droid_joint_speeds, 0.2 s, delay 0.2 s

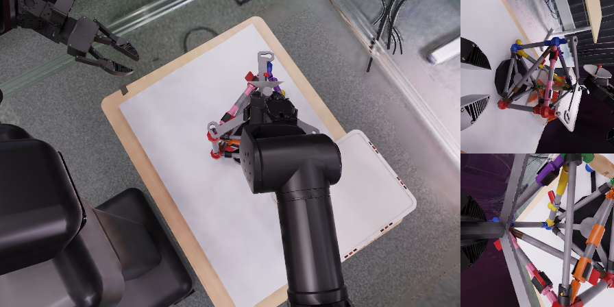R joints -103 -31 87 -96 74 -54 11, 506 42 326, 33 55 -76, -85 52 0, 20. L joints -49 124 -89 -134 62 -21 -27, 297 301 271, 56 -69 -45, -78 -63 0, 31. Camera 270 -193 1102, 13 21 -97, 85 -53 0

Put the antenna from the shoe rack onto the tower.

[0.02, 0.00, 0.01, -0.01, 0.01, 0.01, 0.01, 1.00, 0.00, 0.00, 0.00, 0.00, 0.00, 0.00, 0.00, 0.66]
